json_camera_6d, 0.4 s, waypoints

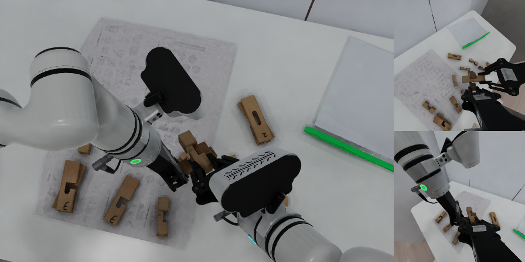R 13 51 754, -43 -34 83, 86 -43 27, 19. L -31 60 782, 28 29 92, 52 76 -40, 19. Camera 949, 0 -29 -96
{"right": {"position": [0.013, 0.051, 0.754], "rotation": [-0.266, -0.837, -0.478, 0.861, -0.430, 0.273], "gripper": 0.019}, "left": {"position": [-0.031, 0.060, 0.782], "rotation": [0.808, -0.585, -0.061, 0.518, 0.757, -0.399], "gripper": 0.019}}

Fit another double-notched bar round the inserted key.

{"right": {"position": [0.014, 0.054, 0.764], "rotation": [-0.265, -0.837, -0.480, 0.860, -0.430, 0.275], "gripper": 0.000}, "left": {"position": [-0.033, 0.059, 0.783], "rotation": [0.802, -0.595, -0.055, 0.529, 0.751, -0.395], "gripper": 0.000}}
